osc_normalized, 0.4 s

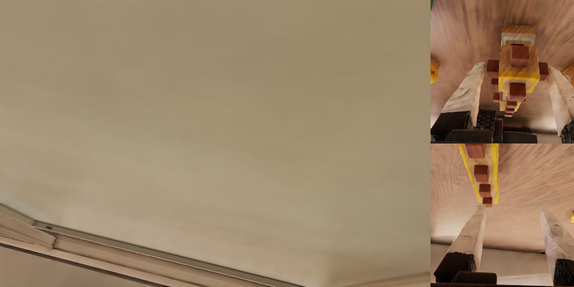R 75 -313 102, -40 -31 -86, 61 -79 0, 49. L 124 -47 50, -36 -3 -93, 4 -100 1, 53. Camera 521 97 952, -45 -9 -89, -19 98 0

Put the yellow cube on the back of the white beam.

[0.000, 0.000, 0.000, 0.000, 0.000, 0.000, 0.01, 0.000, 0.000, -0.022, 0.000, 0.000, 0.000, 0.74]
